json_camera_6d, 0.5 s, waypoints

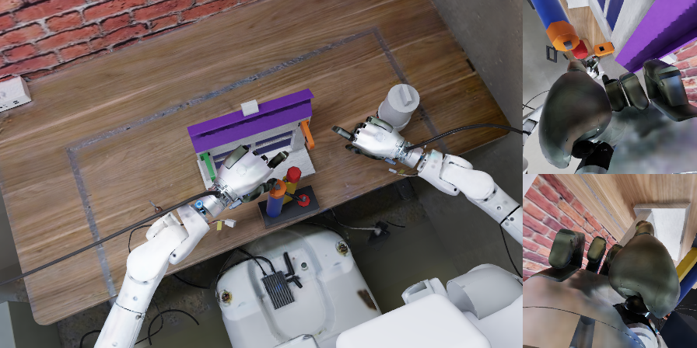R 220 -97 1283, -63 2 78, 60 66 46, 57, tips 38 -128 243, 39 -199 244, 32 -140 150, 53 -143 142, 67 -149 120. L 33 -10 1089, 53 -7 85, 34 -89 -29, 42, tips -10 140 240, -9 194 238, 4 149 142, 22 153 132, 41 163 118. Camera 1357, 0 -30 -95
{"right": {"position": [0.220, -0.097, 1.283], "rotation": [0.501, -0.753, 0.426, 0.596, 0.657, 0.462], "gripper": 0.057, "thumb": [0.038, -0.128, 0.243], "index": [0.039, -0.199, 0.244], "middle": [0.032, -0.140, 0.150], "ring": [0.053, -0.143, 0.142], "little": [0.067, -0.149, 0.120]}, "left": {"position": [0.033, -0.010, 1.089], "rotation": [-0.776, -0.446, 0.446, 0.345, -0.892, -0.293], "gripper": 0.042, "thumb": [-0.010, 0.140, 0.240], "index": [-0.009, 0.194, 0.238], "middle": [0.004, 0.149, 0.142], "ring": [0.022, 0.153, 0.132], "little": [0.041, 0.163, 0.118]}}

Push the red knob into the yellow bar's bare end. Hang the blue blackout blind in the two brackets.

{"right": {"position": [0.235, -0.056, 1.292], "rotation": [0.202, -0.945, 0.259, 0.835, 0.304, 0.458], "gripper": 0.049, "thumb": [0.039, -0.132, 0.243], "index": [0.040, -0.194, 0.244], "middle": [0.032, -0.140, 0.150], "ring": [0.053, -0.143, 0.142], "little": [0.067, -0.149, 0.120]}, "left": {"position": [0.001, 0.037, 1.109], "rotation": [-0.737, -0.127, 0.663, -0.073, -0.961, -0.266], "gripper": 0.051, "thumb": [-0.011, 0.138, 0.241], "index": [-0.009, 0.196, 0.238], "middle": [0.004, 0.149, 0.142], "ring": [0.022, 0.153, 0.132], "little": [0.041, 0.163, 0.118]}}
